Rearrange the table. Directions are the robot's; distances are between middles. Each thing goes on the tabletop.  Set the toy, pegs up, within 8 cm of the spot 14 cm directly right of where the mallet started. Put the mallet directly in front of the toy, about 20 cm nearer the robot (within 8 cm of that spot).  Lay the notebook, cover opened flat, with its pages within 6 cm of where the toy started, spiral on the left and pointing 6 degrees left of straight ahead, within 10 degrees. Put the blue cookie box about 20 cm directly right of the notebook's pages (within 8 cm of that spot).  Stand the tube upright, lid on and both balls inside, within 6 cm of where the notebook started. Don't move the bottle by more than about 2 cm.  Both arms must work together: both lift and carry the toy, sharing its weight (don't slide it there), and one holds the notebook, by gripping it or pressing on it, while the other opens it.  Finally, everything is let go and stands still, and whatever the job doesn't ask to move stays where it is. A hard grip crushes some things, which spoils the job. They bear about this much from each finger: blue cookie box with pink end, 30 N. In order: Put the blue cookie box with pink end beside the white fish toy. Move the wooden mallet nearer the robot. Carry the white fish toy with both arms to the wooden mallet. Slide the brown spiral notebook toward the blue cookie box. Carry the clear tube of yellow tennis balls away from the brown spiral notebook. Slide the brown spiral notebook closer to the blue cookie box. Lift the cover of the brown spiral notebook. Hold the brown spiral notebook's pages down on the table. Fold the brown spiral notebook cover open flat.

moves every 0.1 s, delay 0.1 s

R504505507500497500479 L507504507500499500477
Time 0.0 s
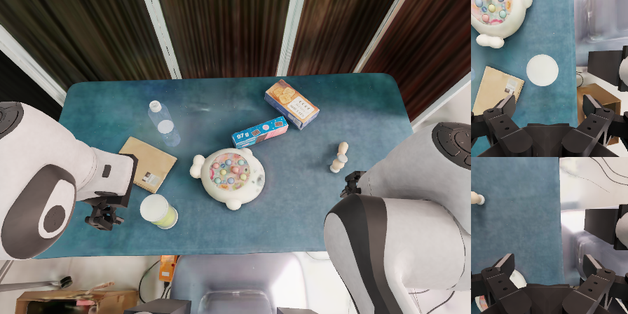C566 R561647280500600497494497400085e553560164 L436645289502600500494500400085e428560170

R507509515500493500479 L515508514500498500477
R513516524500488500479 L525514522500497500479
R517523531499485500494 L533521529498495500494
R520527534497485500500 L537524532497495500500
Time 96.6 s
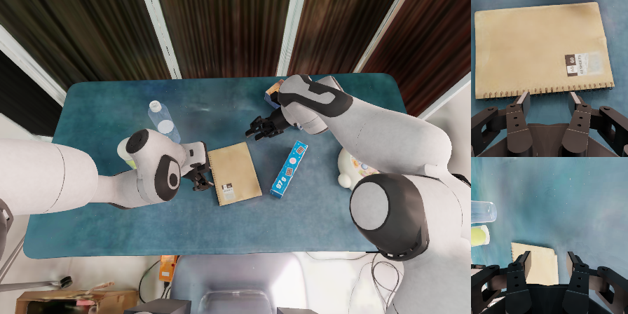C566 R513710366430570490570571511045e570601273 L476711327540591506516499401050e413572257

L501496497
L501496497
L501496497
L501496497
L500496498
L499497498
L498498498
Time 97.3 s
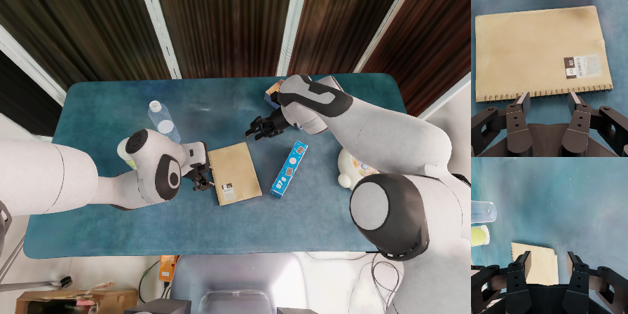C566 R513710366430570490570571511045e570601273 L476710327542591506515499401050e413572257

L498499498
L498499497
L498499497
L498499498
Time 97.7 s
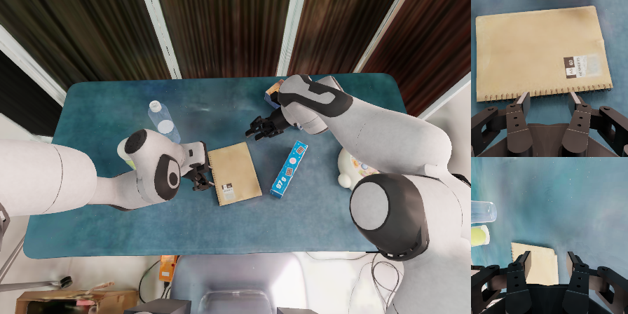C566 R513710366430570490570571511045e570601273 L476710326542591506515499401050e412571257

L499499498
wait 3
L498499499
L498499499
L498499499
hold
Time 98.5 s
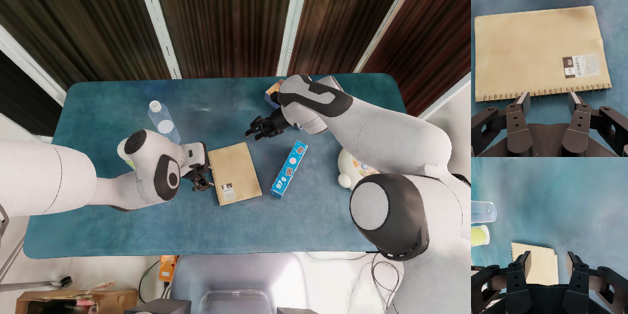C566 R513710366430570490570571511045e570601273 L476710326542590506515499401050e412571256

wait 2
R496502500500498500500 L500502498501498500500
R492504500500497500500 L501505497501496500500
R488505500500495500500 L502509495500494500500
R486507500500493500500 L504511493500494500500
R486509501500492500500 L506513494500493500500
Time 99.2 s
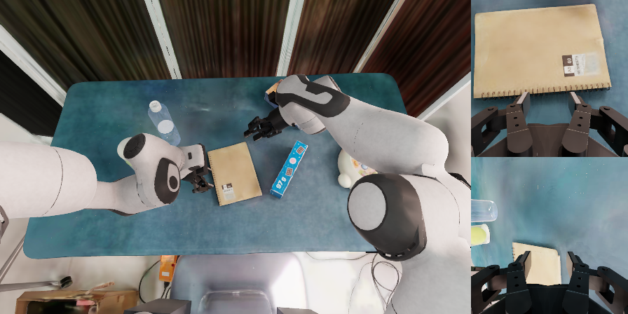C566 R510709366430570488569571512045e569601273 L475711325542591508518500402050e412572257

R487512501500492500500 L507513496499493500500
R491516502500492500500 L508514498499494500500
R494519502500493499500 L507515500499496500500
R498520502500494499500 L506515502499497500500
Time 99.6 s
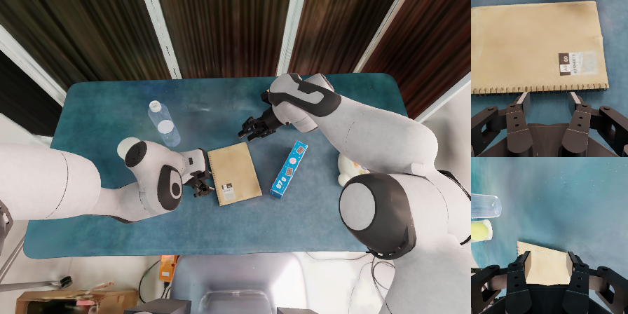C566 R505710365430570485568571516045e567602274 L476713323541591510521501402050e413572257

R500521502500496499500 L505515503498497500500
R502517502500496499500 L505513503498497500500
R503514502500497499500 L505510505499497500500
R504512503500497499500 L506508506
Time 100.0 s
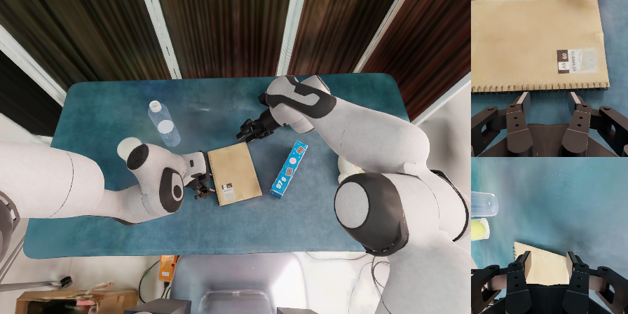C566 R505712365430570484568571516045e566604275 L476716322541591510522501402050e413573259

R504510503500497499500 L506506506
R504510503500497499500 L506506506
R503510502500497499500 L506506505
R501511501500496499500 L506506505
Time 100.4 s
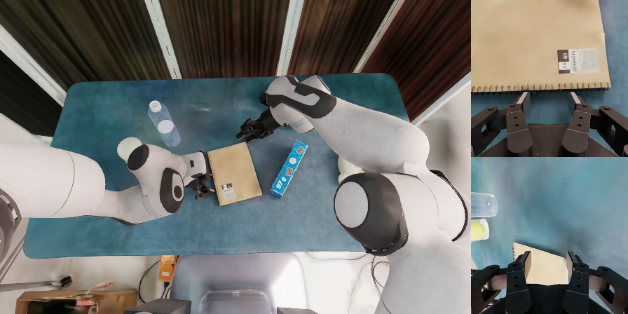C566 R505712365430570484568571516045e566605275 L476716322541591510522501402050e413573259

R499511500500496499500 L506506505
R498511500500496499500 L506506505
R497510500500497499500 L506506505
R497510500500497499500 L505506505
R497510500 L505504506
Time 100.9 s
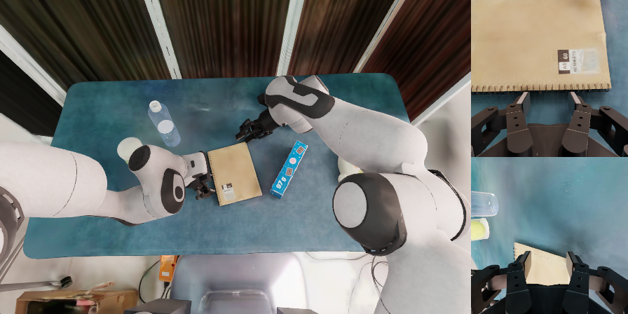C566 R504712365431570484568571516045e565605275 L477717322540591510524500403050e414574260

R496510500 L503502506
R494510499 L501501505
R492510499 L501501505
R490510498 L501501505
R489510498 L501501505
R487510498 L501501505
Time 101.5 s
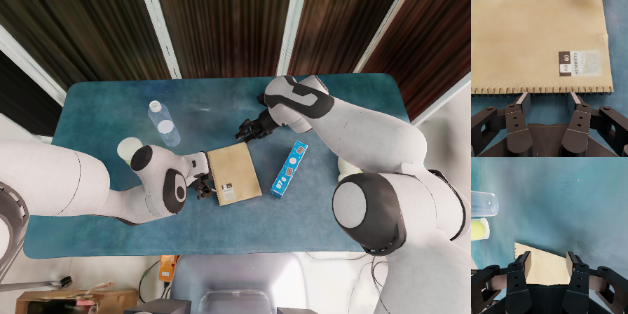C566 R503712365431570484568571517045e565605275 L477717322540591510524500403050e414574260

R486510497 L501501504
R486511497 L502501504
R487511496 L502501503
R488511496 L502501503
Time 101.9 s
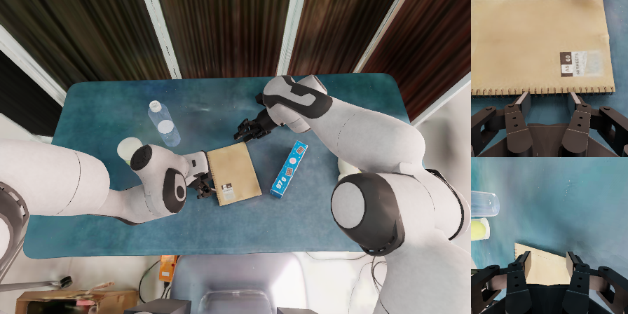C566 R502712365431570484568571517045e565605275 L477717323540591511525500403050e414574260

R488507496 L502501502
R488503495 L502501502
R488500495 L502501502
R488496494 L502501502
R488492491 L502501502
R490490488 L502501502
R493486486 L502501501
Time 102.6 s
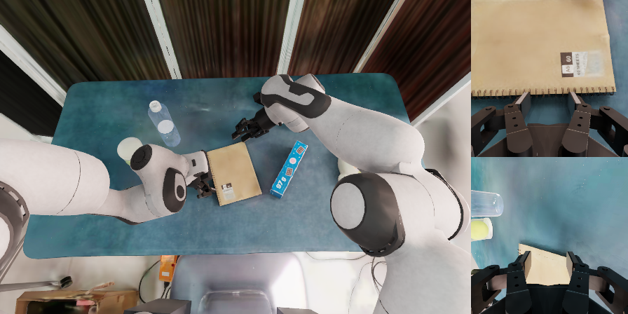C566 R499710365430570483567572519045e564603275 L477717323540591511525501403050e414574261

R497484485
R497480486
R495478487
R494477487
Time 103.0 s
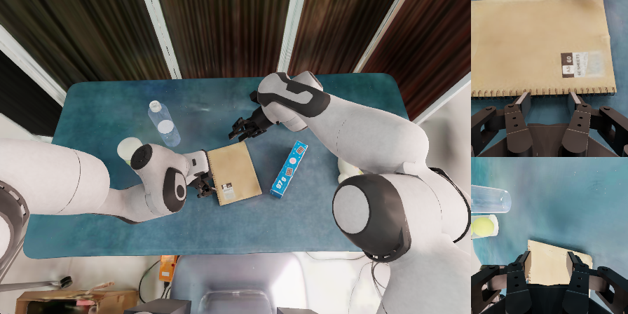C566 R497705362431570482568571520045e563599273 L477717324540591511525501403050e414575261

R493477487
R492478487
R491479488
R494485490
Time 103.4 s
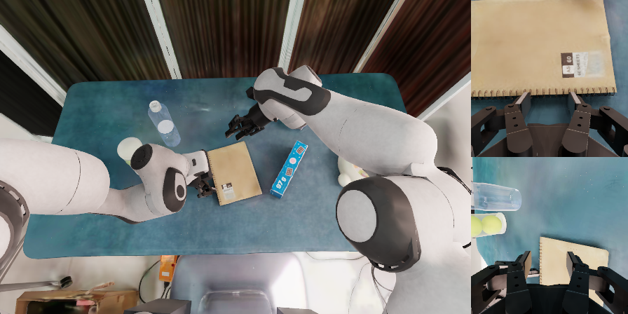C566 R494698360432571482568570520045e563595271 L477717324540591511525501403050e414575261

R493487491
R494489492
R493490492
R494491493
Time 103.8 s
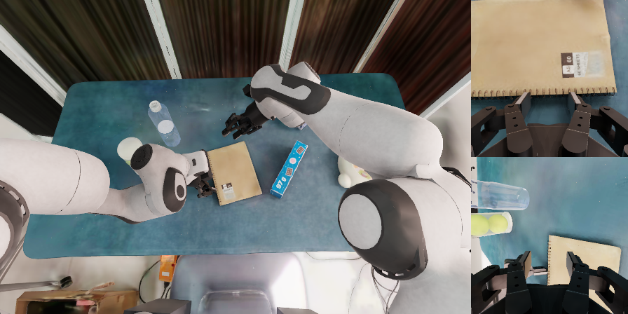C566 R492695359432571482568570520045e562592269 L477717324540591511525501403050e414575261

R494492493
R494492494
R494492494
R493492494
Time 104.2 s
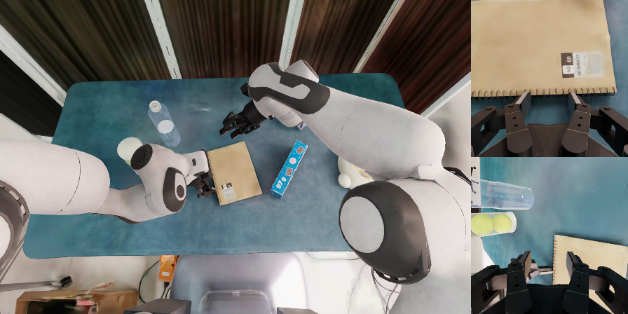C566 R490692359432571482568571520045e562591269 L477717324540591511525501403050e414575261

R495494494
R497496495
R499499495
R499500496
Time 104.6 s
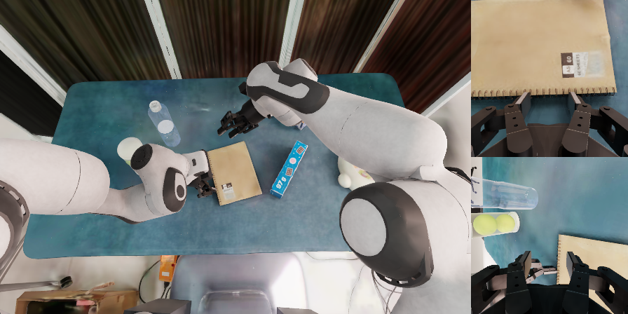C566 R489691358432571482568571520045e561590268 L477717324540591511525501403050e414575261

R499500496
R500500497
R500500497
R500500497
R500500497
R500500497
R500500497
R500499497
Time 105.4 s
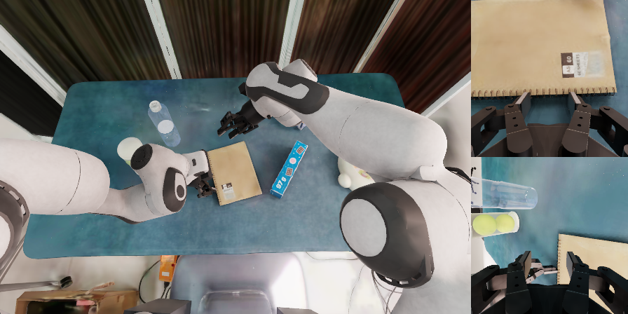C566 R489691358432571482568571519045e561590268 L477717324540591511525501403050e414575261

R501499498
R501498499
R501499500
hold
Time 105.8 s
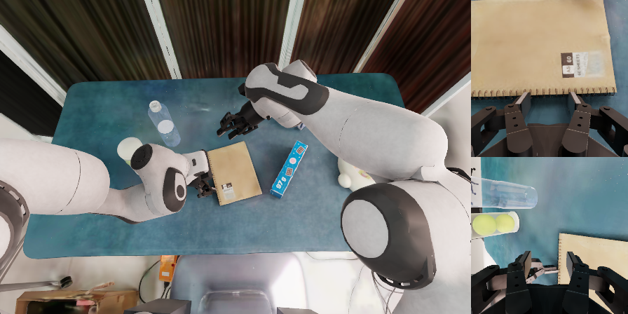C566 R489691357432571482568571518045e562589268 L477717324540591511525501403050e414575261

hold
hold
hold
hold
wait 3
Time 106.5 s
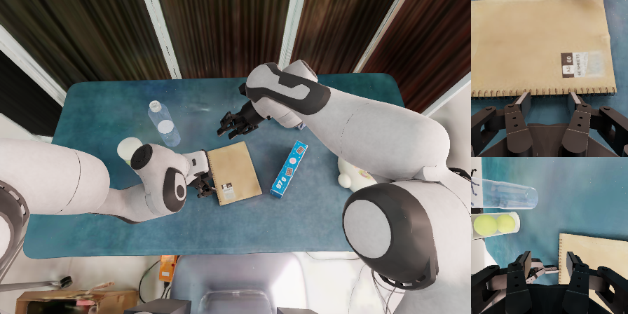C566 R489691357431570482568571518045e562589268 L477717324540591511525501403050e414575261

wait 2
L501493499
L500484499
L500479499499499499500
L499474498499497500500
L495477496
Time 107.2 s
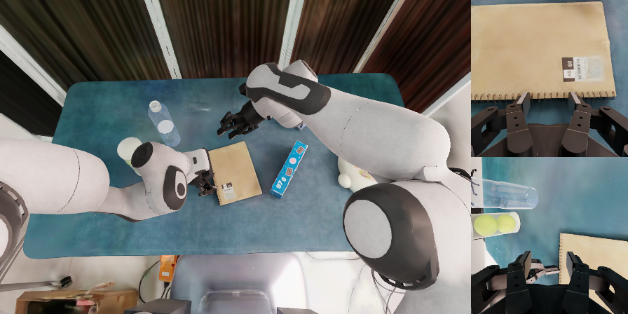C566 R489691357431570482568571518045e562589268 L479715325542590511525500403050e414574260

L491482494
L489485492
L489487491
L490488491
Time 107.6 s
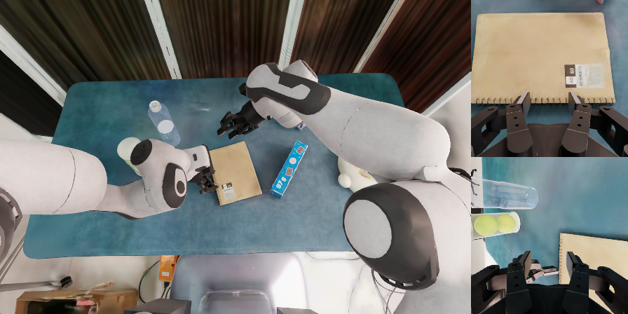C566 R489691357431570482568571518045e562589268 L479713326543590511527500404050e413573259

L490488491
L490488491
L490488491
L490488491
L490488491
L490489492
L490491493501500503500
L491493495502501503500
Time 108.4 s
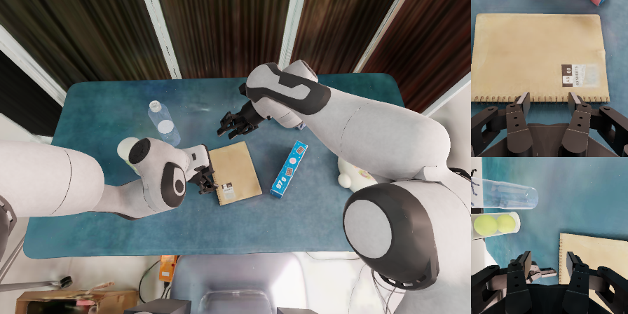C566 R489691357431570482568571518045e562589268 L479711324542590510527498404050e413572258

L493495497
L495496499
L495497500
L496497500
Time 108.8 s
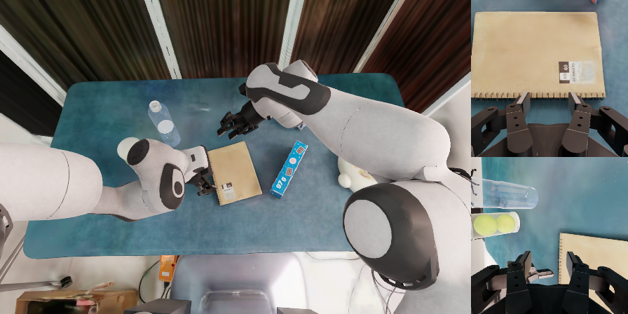C566 R489691357432571482568571518045e562589268 L478711324541590510527499404050e414571256

L496497501
L496497501
L496497501
L496497501
L496497501
L496497501
L496497500
L497498500
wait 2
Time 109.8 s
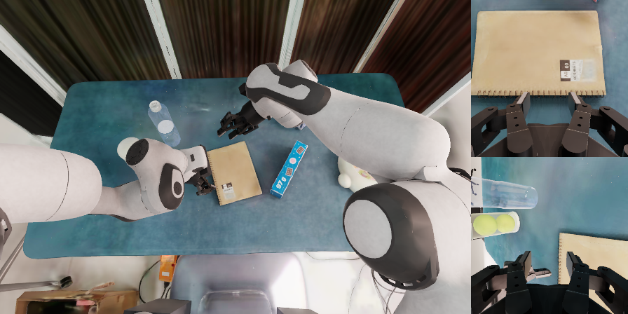C566 R489691357432571482568571518045e562589268 L477710324540591511527500404050e415570255

hold
hold
hold
R500491500
R500483500
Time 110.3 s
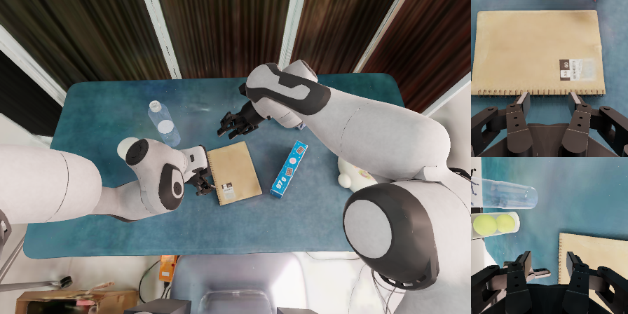C566 R489691357432571482568571518045e562589267 L477710323540591511526500404050e415570255

R500483500
R501484500
R501488498
R501492497
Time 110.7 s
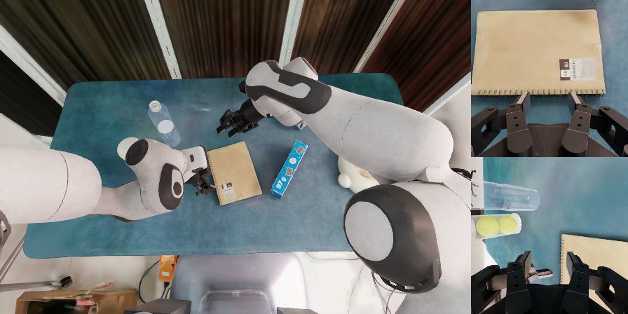C566 R489688358432571483569570518045e562588267 L477710324540591511526500403050e415570255

R501494496
R501494496
R501494496
R501494496
R501494496
R501494496
R501495497
R501496498
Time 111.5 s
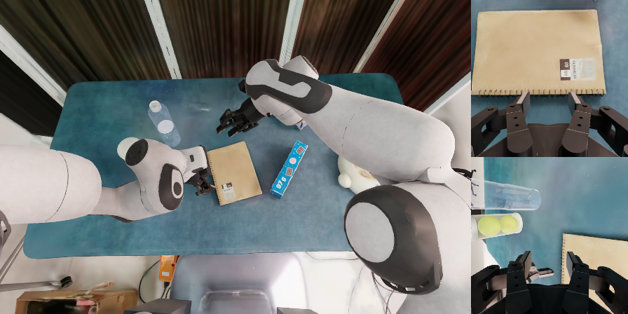C566 R489687358432571482569570518045e562588267 L477710324540591511526500404050e415570255

R501498498
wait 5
R503498500
R505496501
R511503505
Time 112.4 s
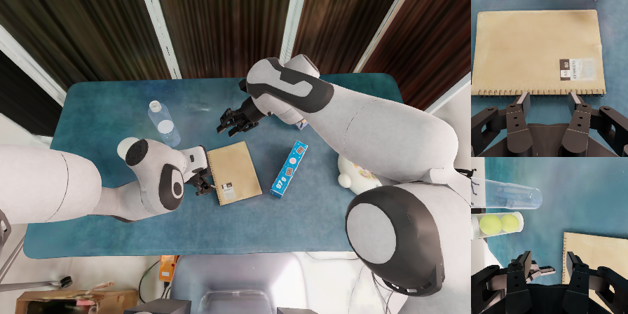C566 R489686357432571482568571518045e562587266 L477710323540591511526500404050e415570255

R516510508
R523521513
R528531517
R526535519
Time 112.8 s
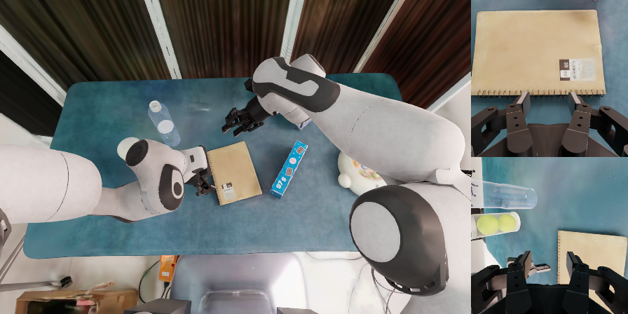C566 R496688358433572482570570516045e564588267 L477710323540591511526500404050e414570255

R526539523501497502500
R523539524501497502500
R521536524502497502500
R513527520502497503500
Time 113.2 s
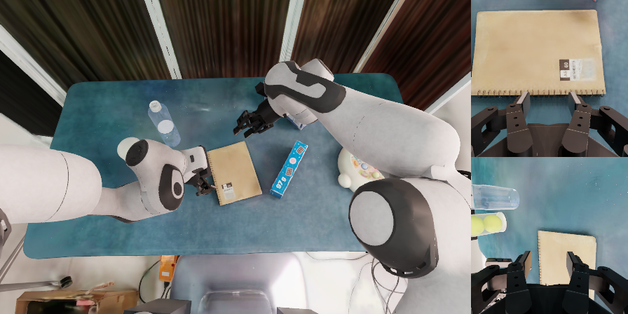C566 R504697362433572481570570515045e566594270 L477710323540591511526500404050e414570255

R509524518502497502500
R507521516502497502500
R507520515503498501500
R507520514503498501500
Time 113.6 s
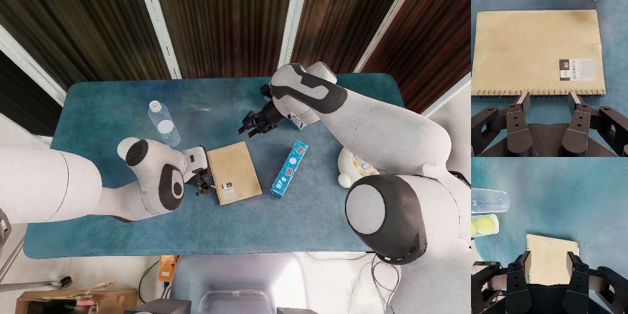C566 R507702365432571481569570515045e568600273 L477710323540591511526500404050e414570255

R506519512503497501500
R504519511503497501500
R502518510502497502500
R501519509502498502500
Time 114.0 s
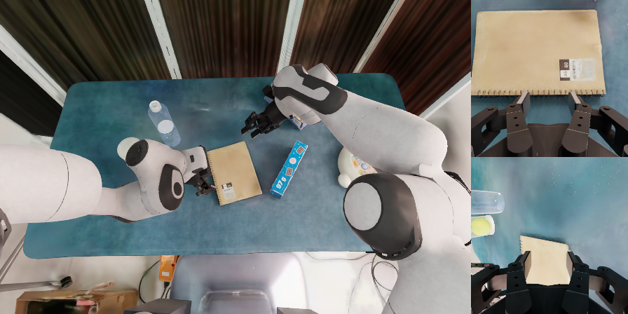C566 R509705366432571481569570516045e568602274 L477710323540591511526500404050e414570255

R501519509502498501500
R501517509503498501500
R500514509503498501500
R499512509503498501500
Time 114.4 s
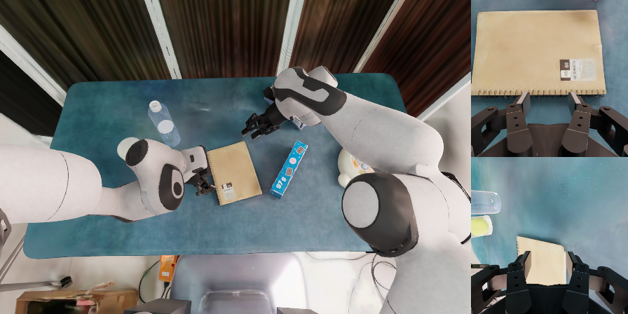C566 R510707366432571481569571515045e568604274 L477710324540591511526500404050e414570255

R499511509503498501500
R499510509503498501500
R499510508503498501500
R499510508503498501500
R499510508503498501500
R499510508503498501500
R499510508503498501500
R499510507502498501500
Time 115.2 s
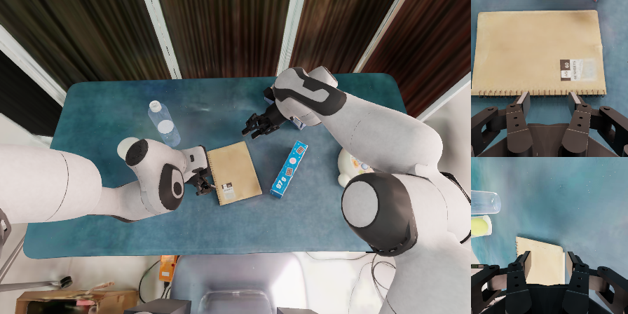C566 R510708367432571481569571517045e569605275 L477710324540591511526500404050e414570255

R498508506
R498505504
R497502502
R498499501
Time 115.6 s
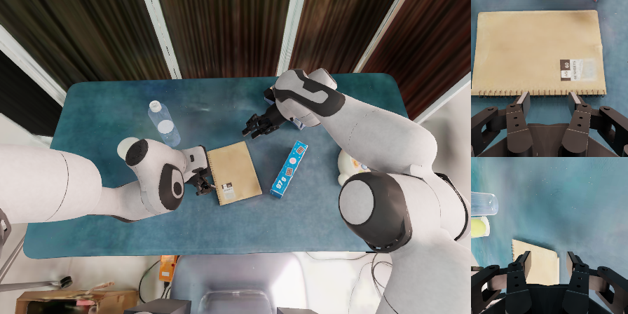C566 R510710368431570482568571518045e569607276 L477710324540591511526500404050e414570255

R498498500
R498498500
R498499499
hold
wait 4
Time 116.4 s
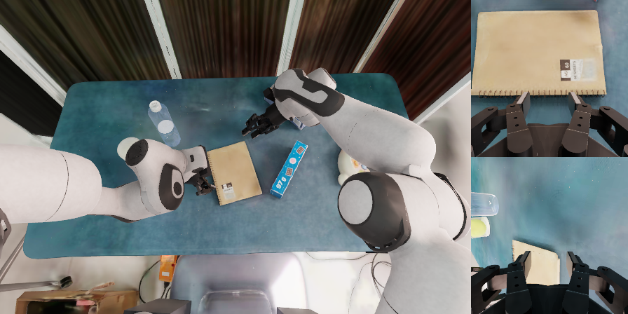C566 R509710368431570481568571518045e568608276 L477710324540591511526500404050e414570255

hold
hold
hold
hold
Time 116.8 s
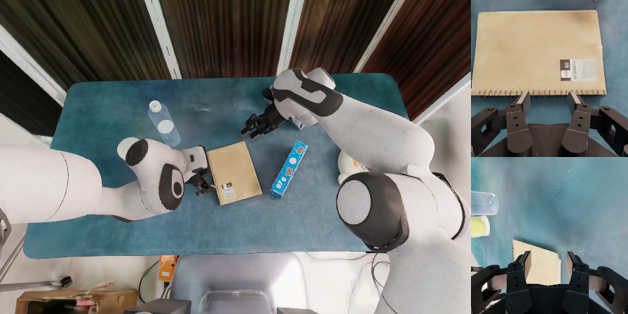C566 R509710368431570481568571519045e568608276 L477710324540591511526500404050e414570255

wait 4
R496502499 L500506500
R492505498 L500511500
R488508497500499499500 L500515501
R486510496 L500518502
R488512497 L500518503
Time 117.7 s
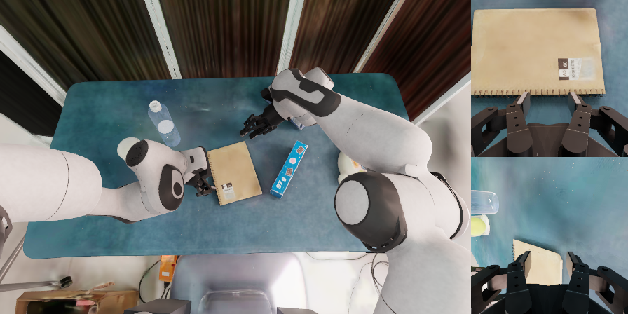C566 R507710367432570480568571519045e567608276 L477712323541591510526499403050e414571257

R491513499 L501516504
R496514500 L501514504
R498514502 L501513505
R499512503 L500509505
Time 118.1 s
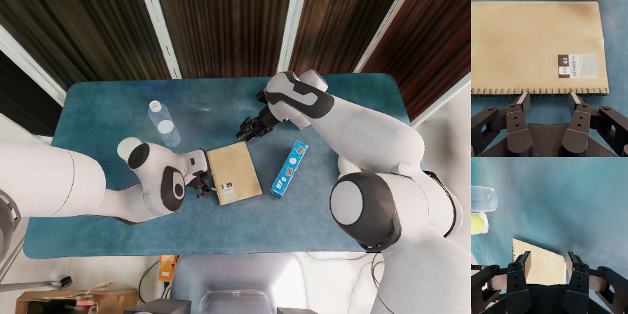C566 R505713366432570478568571520045e566609277 L477716323542590510526498404050e413574259

R499509504 L500507505
R499507504 L500505505
R499505504 L499504504
R499505504 L499503504
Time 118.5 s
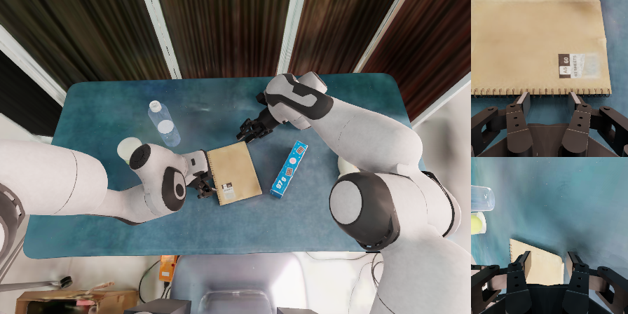C566 R505714366432570478568571519045e566610277 L477717323542590510527498404050e413575260

R499505504 L499503504
R497505504 L499503504
R496505504 L499503504
R494505503 L499503504
R492505502 L499503503
R491505501 L500502502
R490504500 L500502501
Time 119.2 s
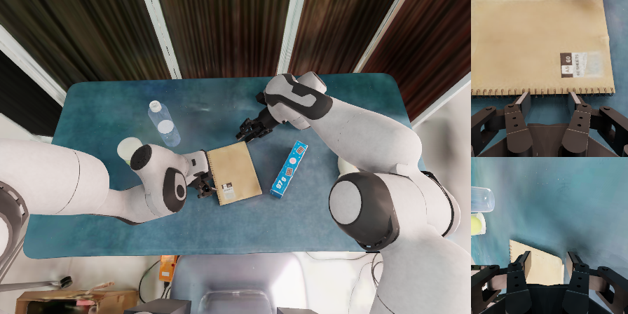C566 R504714366432571479568571520045e565610277 L477717323541591511526500403050e414575261

R489504499
R489504498
R489504497
R489504497
